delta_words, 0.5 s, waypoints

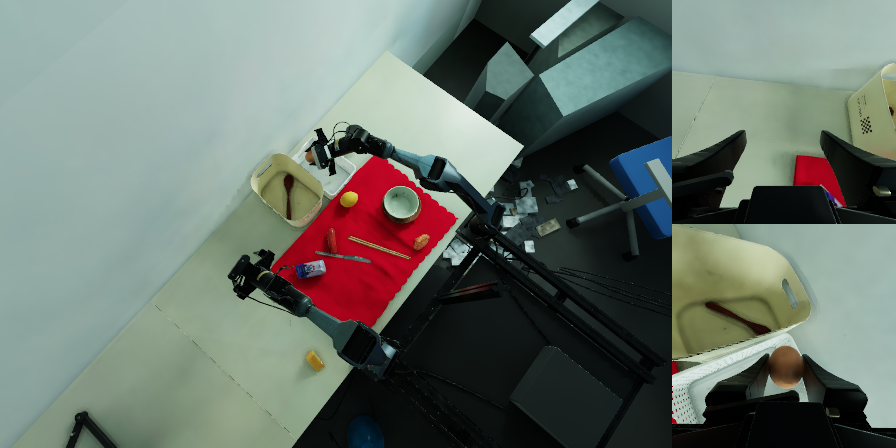R -79 1223 563, -74 67 6, -31 -42 85, 41. L -271 1175 159, -56 75 36, 54 0 84, 99. Camera 1376, 1 97 25, 100 -1 0

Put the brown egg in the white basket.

R left 14 down 78 away 7 tipnear 8 cw 3 tipright 1 close 41 L right 0 open 1
